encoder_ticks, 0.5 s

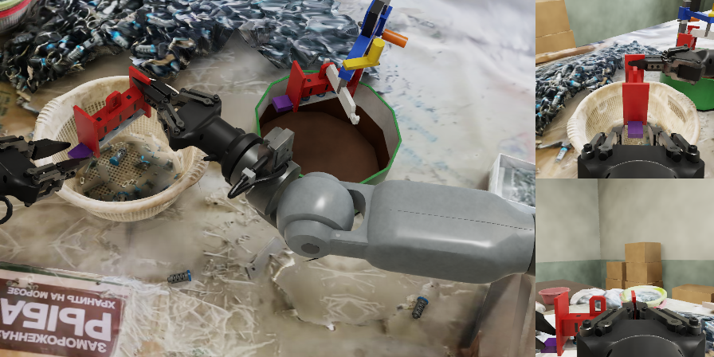R joints 1 68 -63 88 64 14 25, 608 223 195, 68 73 1, 73 -68 -1, 5. L joints 113 3 -63 -102 -71 8 27, 514 305 155, 62 -60 -51, -69 -73 1, 36. Camera 9 197 851, 55 -17 -82, -9 -99 14
2062,2824,1332,3055,2779,2203,2333,5,3331,2086,1335,891,1240,2139,2351,36

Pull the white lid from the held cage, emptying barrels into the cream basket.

2062,2824,1332,3055,2779,2203,2333,0,3350,2115,1342,900,1218,2115,2332,37
